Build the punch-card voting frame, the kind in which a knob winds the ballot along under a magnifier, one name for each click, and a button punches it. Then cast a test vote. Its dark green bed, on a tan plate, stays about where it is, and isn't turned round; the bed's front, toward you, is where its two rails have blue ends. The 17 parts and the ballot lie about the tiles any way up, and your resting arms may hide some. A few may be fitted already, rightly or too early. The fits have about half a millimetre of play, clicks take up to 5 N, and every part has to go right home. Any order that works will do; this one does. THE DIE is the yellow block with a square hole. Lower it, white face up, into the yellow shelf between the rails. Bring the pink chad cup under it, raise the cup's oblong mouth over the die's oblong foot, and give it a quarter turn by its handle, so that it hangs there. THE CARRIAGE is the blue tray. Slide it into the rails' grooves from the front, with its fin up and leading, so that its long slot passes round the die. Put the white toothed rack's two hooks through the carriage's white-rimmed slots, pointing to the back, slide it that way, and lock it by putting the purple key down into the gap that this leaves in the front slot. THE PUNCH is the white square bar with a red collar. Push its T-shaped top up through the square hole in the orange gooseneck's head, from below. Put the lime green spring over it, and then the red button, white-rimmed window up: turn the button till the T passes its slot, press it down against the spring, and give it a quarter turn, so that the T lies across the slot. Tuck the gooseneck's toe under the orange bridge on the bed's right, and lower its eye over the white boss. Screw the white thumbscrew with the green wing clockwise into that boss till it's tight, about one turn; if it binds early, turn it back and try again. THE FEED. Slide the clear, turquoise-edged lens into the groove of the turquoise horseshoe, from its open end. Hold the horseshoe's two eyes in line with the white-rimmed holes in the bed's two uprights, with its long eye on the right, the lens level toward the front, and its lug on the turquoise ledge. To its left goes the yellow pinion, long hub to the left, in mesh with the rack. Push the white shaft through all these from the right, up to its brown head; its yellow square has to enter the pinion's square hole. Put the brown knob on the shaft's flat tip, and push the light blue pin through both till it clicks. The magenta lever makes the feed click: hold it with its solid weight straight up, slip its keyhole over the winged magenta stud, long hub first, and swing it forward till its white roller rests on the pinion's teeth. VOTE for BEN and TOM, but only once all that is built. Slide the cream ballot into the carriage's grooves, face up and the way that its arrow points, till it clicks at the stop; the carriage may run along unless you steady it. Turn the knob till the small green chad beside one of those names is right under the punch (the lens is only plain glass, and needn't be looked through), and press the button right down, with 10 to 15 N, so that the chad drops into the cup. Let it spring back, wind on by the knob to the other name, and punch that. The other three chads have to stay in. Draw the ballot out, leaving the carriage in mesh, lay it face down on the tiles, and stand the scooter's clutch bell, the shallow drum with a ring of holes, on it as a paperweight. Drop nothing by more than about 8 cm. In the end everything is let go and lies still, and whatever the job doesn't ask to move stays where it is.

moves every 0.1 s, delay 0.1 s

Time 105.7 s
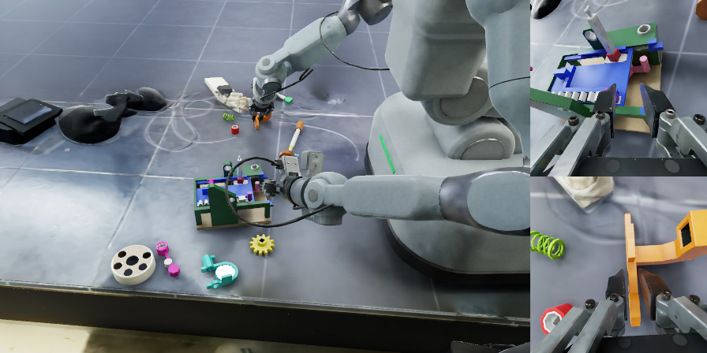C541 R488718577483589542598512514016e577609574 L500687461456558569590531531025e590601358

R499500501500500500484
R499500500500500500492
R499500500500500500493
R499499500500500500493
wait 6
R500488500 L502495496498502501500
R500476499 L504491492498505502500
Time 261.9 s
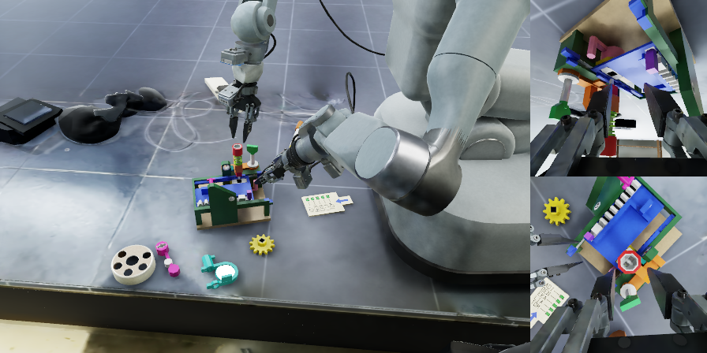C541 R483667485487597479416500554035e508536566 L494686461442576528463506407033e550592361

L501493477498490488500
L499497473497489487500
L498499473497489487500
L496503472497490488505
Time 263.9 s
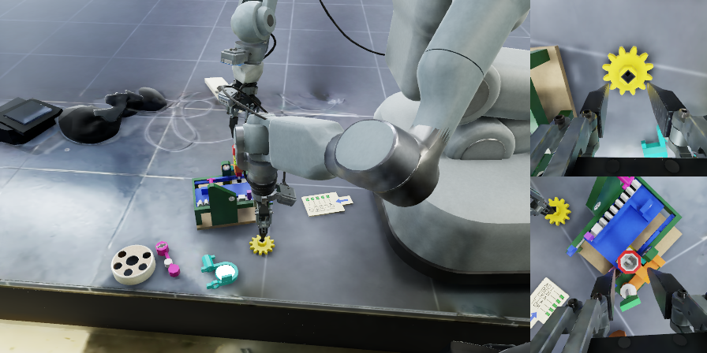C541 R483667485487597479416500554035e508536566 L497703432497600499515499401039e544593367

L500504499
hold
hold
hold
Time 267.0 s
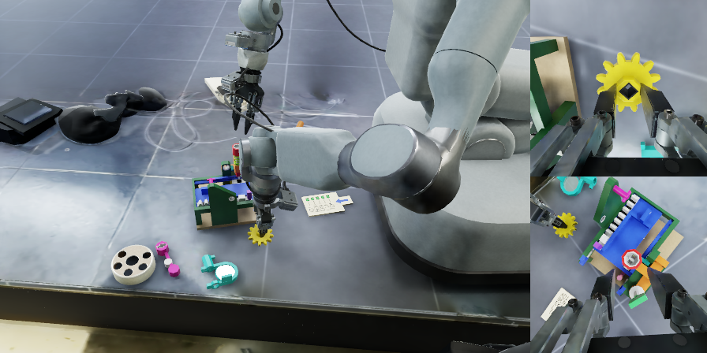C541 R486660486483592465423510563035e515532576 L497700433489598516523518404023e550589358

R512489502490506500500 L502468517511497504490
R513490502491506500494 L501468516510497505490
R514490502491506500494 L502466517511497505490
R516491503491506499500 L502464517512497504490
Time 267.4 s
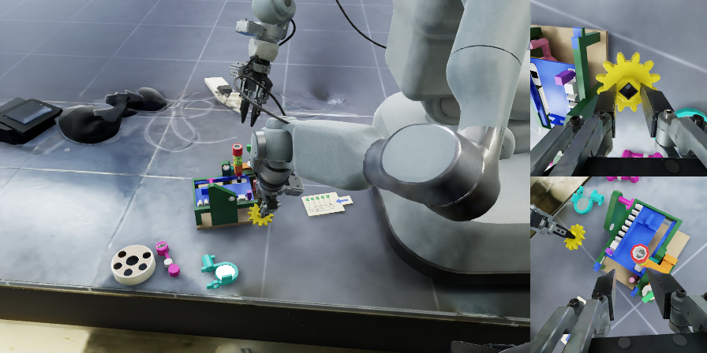C541 R490655487478586453429519568031e524533587 L497688438481594530526534410023e557584351

R510494501495503500500 L502477512507498502490
R510495501494503500500 L501477512507498503490
R511492501492505500500 L501469516510497504490
R515493504491506500500 L500464517510496504490
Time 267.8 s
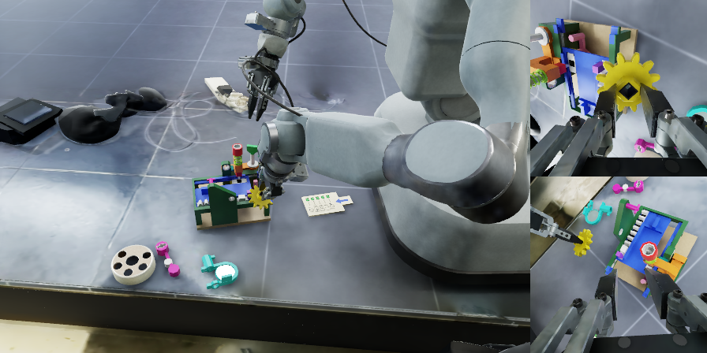C541 R494653488475581446433526570030e532534593 L498677442475588540528546416023e562580346

R510494500494503500500 L501476514507498503490
R510497501494504499493 L501477514508498503490e512498495
R510493499491506500493 L500471516510497504490
R513495501491507500495 L499467518511496505490
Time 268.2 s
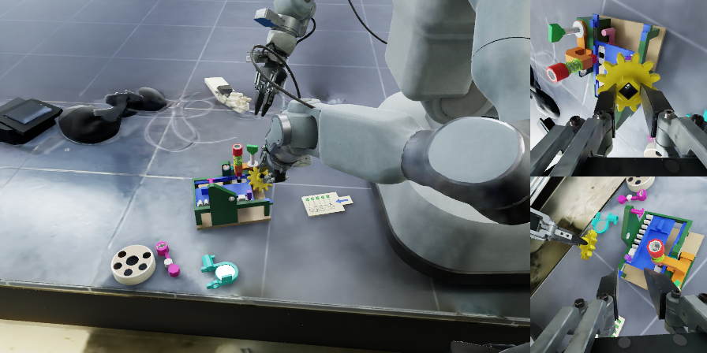C541 R499649488469573438439535571024e540537599 L497666449467580550529559425023e568577343

R512497497489507500500 L499468521513496506490
R510498495489507500500 L498472522514496506490
R507501498492505499500 L499481516510497504490
R503503494492505500500 L497489515509496503490
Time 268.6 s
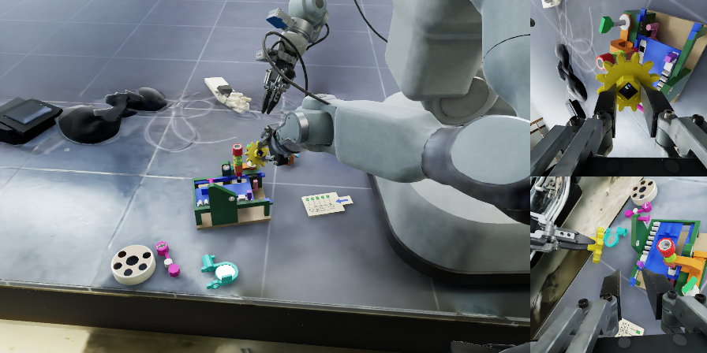C541 R502648485463563431445545570023e544541601 L496657456458568560528573438023e572577342

R498506493492506500500 L494492517510496504490
R499508493493505499500 L495496516509497504490
R497505495495504500500 L496499509506498502490
R497505496497502500500 L497502507504499501490
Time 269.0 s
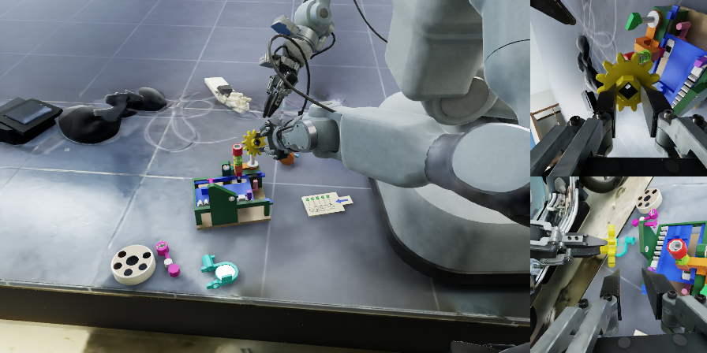C541 R501650483459556428450552569023e543544600 L494655461453559565527580446023e573579343

R496505495 L495503507
R495505496499501501500 L496503507501499501490
R495504496 L496503506502499501490
R496506496499501500500 L498503507
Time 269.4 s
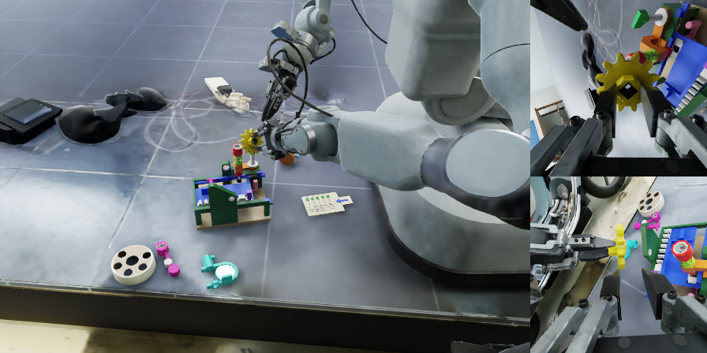C541 R501651480458555427450553569023e540547599 L492656463451556566526582449023e572581344

R495504495 L497504506501499500490
R497504498 L498502505
R498502500 L500502502
R498501501
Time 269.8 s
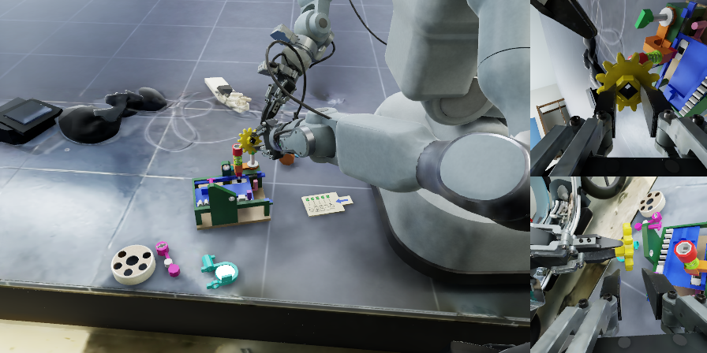C541 R500652479458554427451554568023e538549597 L492657465450556566526583450023e572583345

hold
L501500502
L501500502
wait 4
R498503495499500500500
R496507491497499501500
R495509489
R494510492
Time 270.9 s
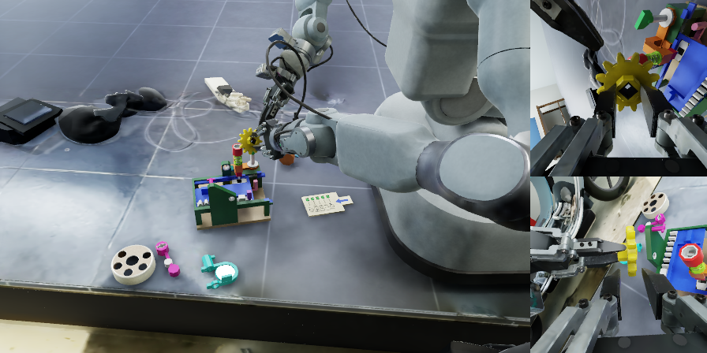C541 R498655476458552426450555567023e536550595 L492657465450556567526583450023e572583345

R495505493
R496505494
R497505495
R497504494
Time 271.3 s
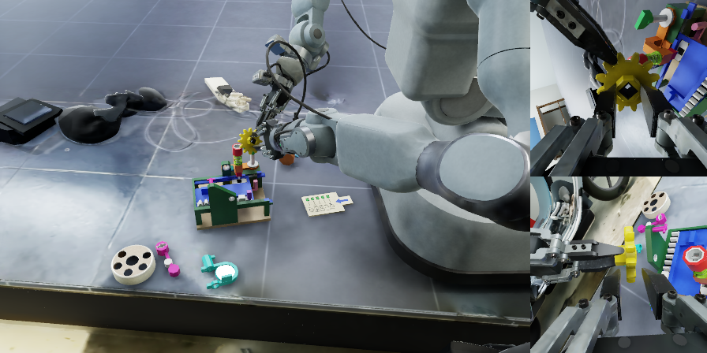C541 R496657473458552425450555567023e532553592 L492657465450556567526583450023e572583345

R497504495
R498503496
R498504497
R498504497
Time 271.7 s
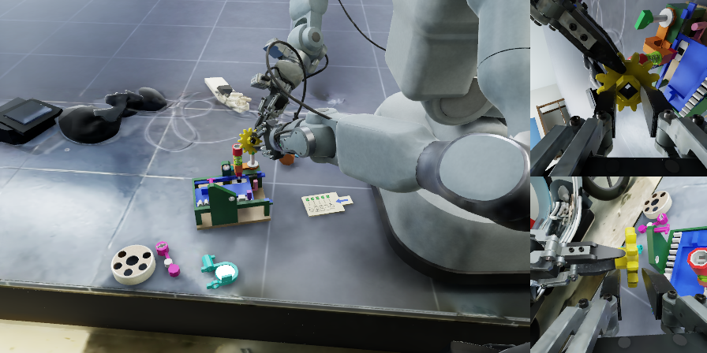C541 R495658471458552425450555567023e531554591 L492657465450556567526583450023e572583345

R499502498500500500477
R500501499500500500477
R500501500500500500487
R501500500500500499491
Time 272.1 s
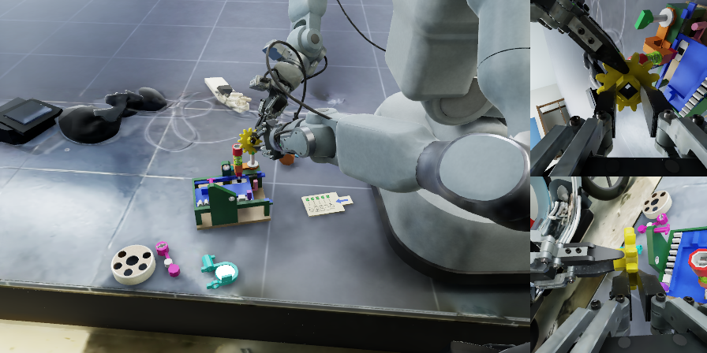C541 R495658471458552426450555567010e530555590 L492657465450556566526583450023e572583345

R501500500500500499491
R501500500500500500491
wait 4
L500500500501500500514
L500500500501500500509
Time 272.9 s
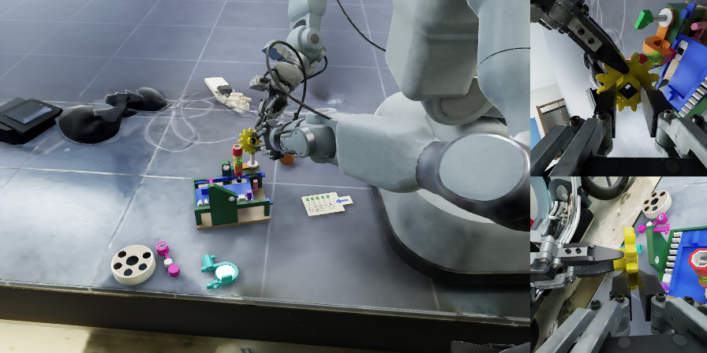C541 R495658471458552426450555567010e530555590 L492657465450555567526583451024e572583345

L500500500500500500507
hold
hold
hold
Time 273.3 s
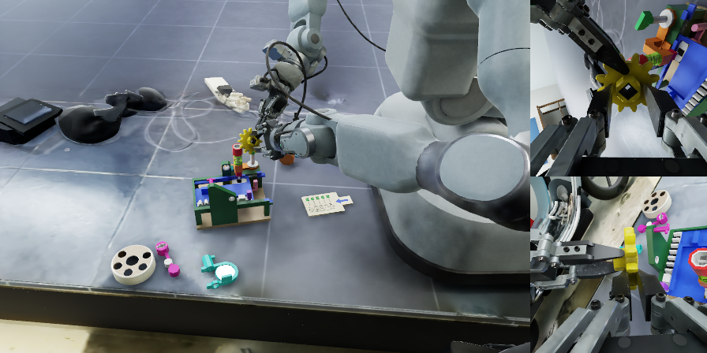C541 R495658471458552426450555567010e530555590 L492657465451556567526583451031e573582345

L502496495
L505493491
L511487483
L516481478
L511487486
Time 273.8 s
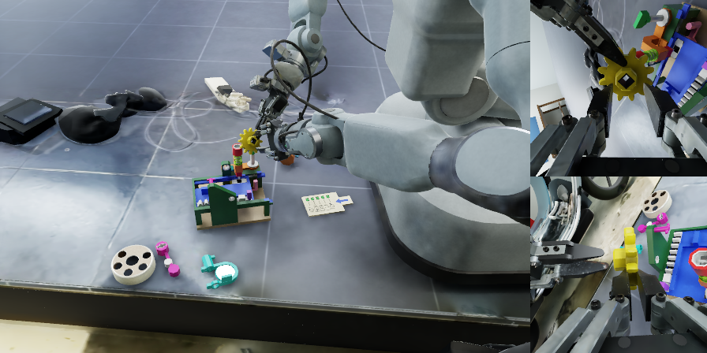C541 R495658471458552426450555567010e530555590 L496652458450556566526583450031e575577341

L504495498
L501499502
hold
hold
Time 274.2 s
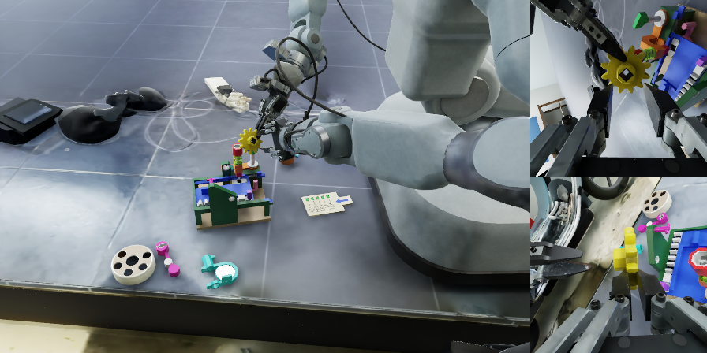C541 R495658471458552426450555567010e530554590 L497652458450556567526583450031e577573339

R502498504503501499491 L503498496502498499500
R504496508506502498491 L505496491504497497500
R502498506511504496491 L506502487506493495500
R499504502515505495491 L505507486509489494500
R496509492515505495491 L507518484510489492500
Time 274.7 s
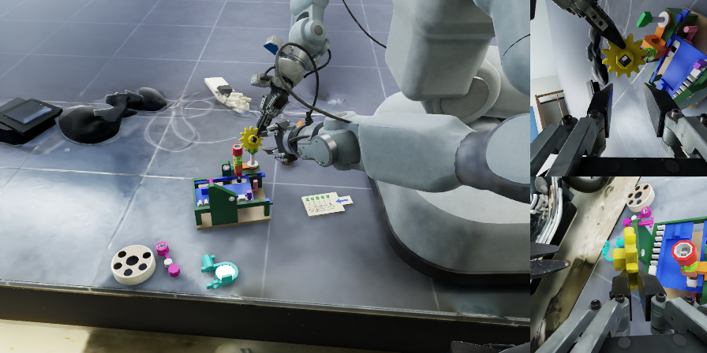C541 R495660474457566438458545578010e527552587 L499651455447551567536586463031e580572338

R491515487515505495491 L504527482509489492500
R488521484516505495491 L502534481509489492500
R482525484516505496491 L503537483509489492500
R487515489509503498491 L503527487505493494500
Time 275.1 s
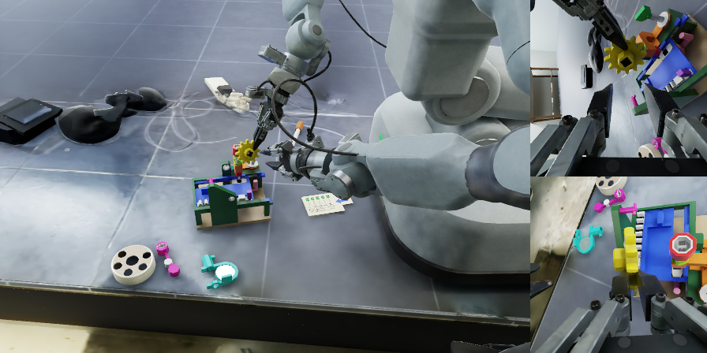C541 R491669468459582460468528590010e514555572 L501663448441547566550585484031e584575339

R487516491509503498491 L503526489505493495500
R486524493513505496491 L500527489508491494500
R487516488509503498491 L502527489505494494500
R487514494509504498491 L500522490504494496500
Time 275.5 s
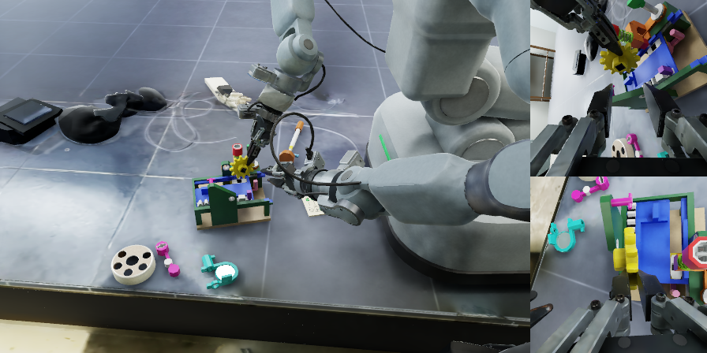C541 R488676464460588473472517595010e508559559 L501671446438545564557582496031e585579342

R489516496510504497491 L500519492505493496500
R488513492508503498491 L502519492505494496500
R489511497507503499491 L500514493504496497500
R492509498505502499491 L499512494503495496500
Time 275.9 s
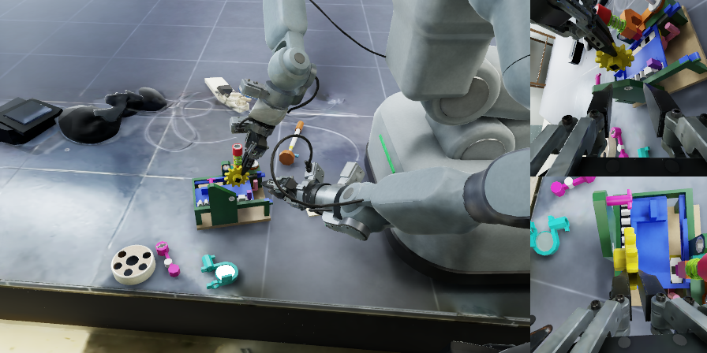C541 R485682462463592486478506597010e504562549 L502677444435544563561579507031e586583344

R494508498503501499491 L499510495504495497500
R494507499503501499491 L500508496504496497500
R495506499503502499491e502511495 L500510495503496497500
R494506498e503512496 L499508496503495498500e507507505
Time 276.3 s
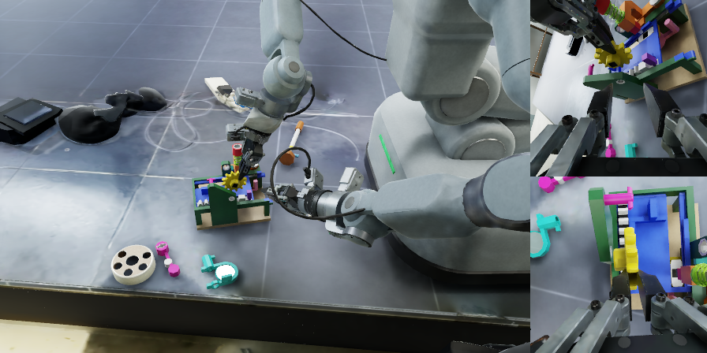C541 R483685461464593491479502598010e504565544 L501680443433543560563576517031e588586345

R497505499501501500491 L500506498502497498500e507505503
R497501500 L500504497503497497500
L499504496504495497500
R498500501e503505503 L501504498502497498500
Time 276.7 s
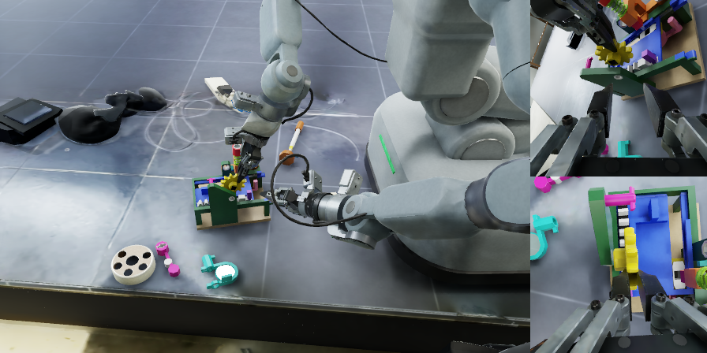C541 R483686461464593491479501598010e504567544 L501682442431542559565572524031e589587346

Re503505503 L501503500
hold
hold
hold
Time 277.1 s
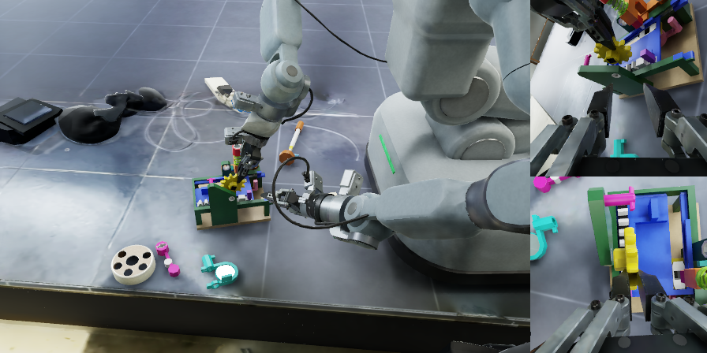C541 R483686461464593492480501598010e505567544 L502682443431543559565572524031e589588346

hold
hold
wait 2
R499502499
R497505498
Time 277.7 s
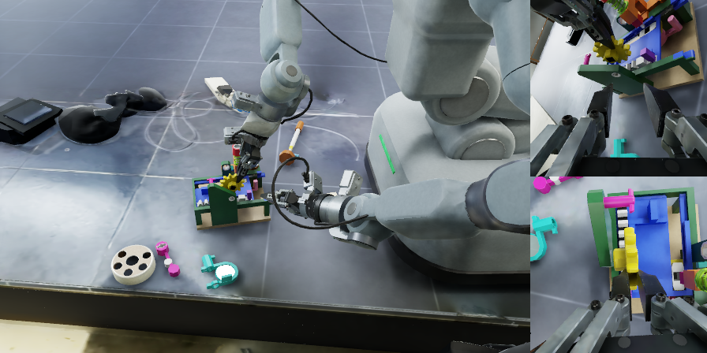C541 R482686461464593492480501598010e505568544 L502682442431543559565572524031e589588347

R497506497
R497506497
R498505498
R500505498e504510501
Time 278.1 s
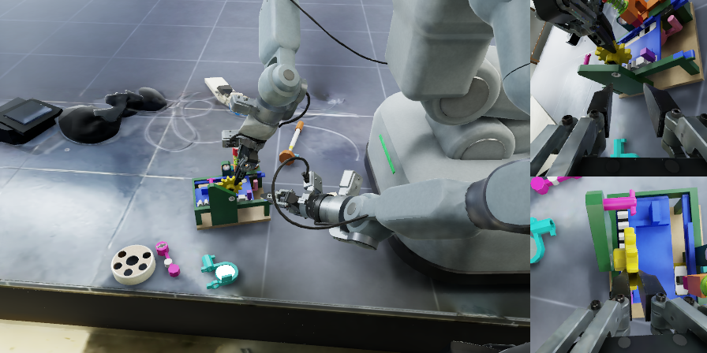C541 R481688461464593492480501598010e505569543 L502682442431543559565572524031e589588347

R501505498e505511502
R502505499
R500504500
R500504499
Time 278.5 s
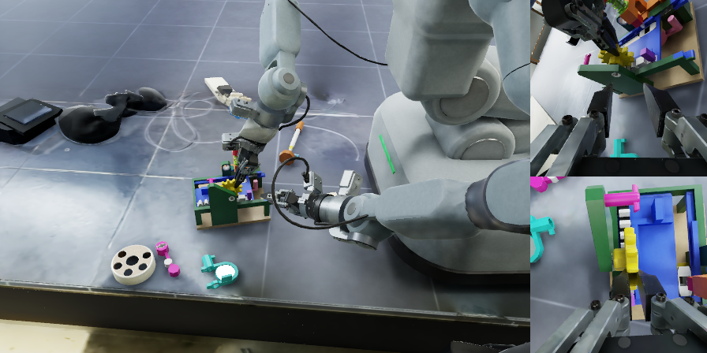C541 R481690460464593492480501598010e506572544 L502682442431543559565572524031e589588347

R501503498
R501503498e504508501
R501502498e504508501
hold
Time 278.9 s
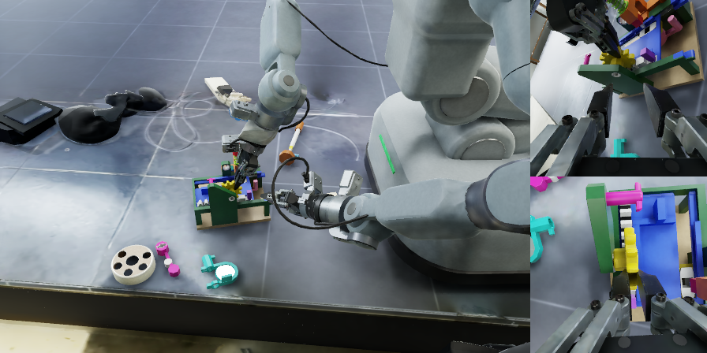C541 R481691460464593492480501598010e507574544 L502682442431543559565572524031e589588347

hold
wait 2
R500500500501499497491
R500499500502499494491
R499499500502500493491
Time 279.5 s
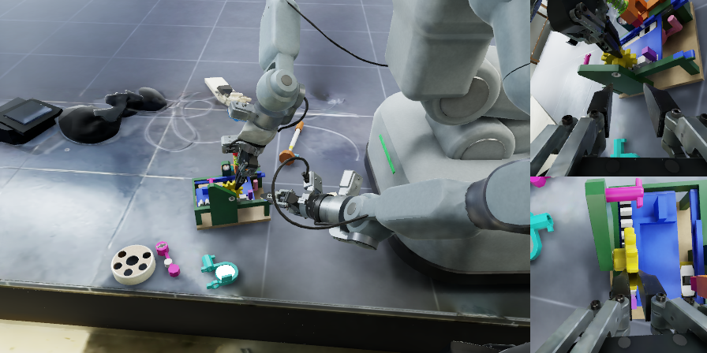C541 R481691460468595493479500598010e507574543 L502682442431543559565572524031e589588347

R498499499501500493491
R498499498500500496491
R499500497e503507501
R501500497e504507501
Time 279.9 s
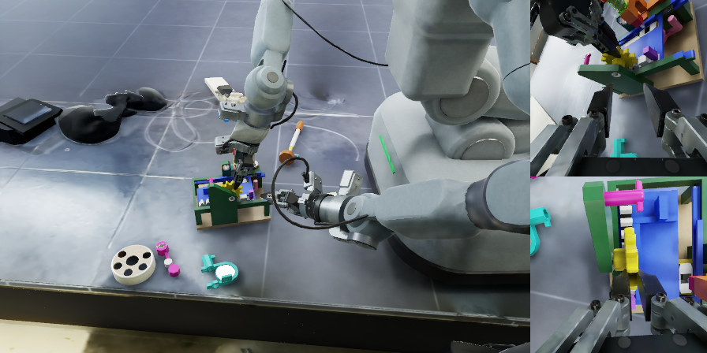C541 R481690459474596494479500598010e507573543 L502682442431543559565572524031e589588347

R501500498
hold
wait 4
R501500499500500500514
R501500499500500500506
